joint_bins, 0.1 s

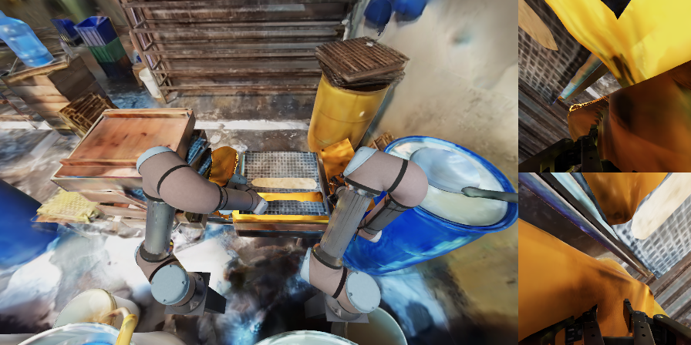R joints 61 -47 136 -232 -74 32, 592 -426 758, 81 -15 -57, 51 66 55, 36. L joints 49 -61 116 -8 47 107, 578 244 752, 83 19 -52, -49 70 -52, 36. Camera -109 -3 1724, 62 4 -78, 4 -100 -2

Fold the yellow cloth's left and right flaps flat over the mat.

129 127 129 129 129 121 104 127 128 128 129 127 136 106
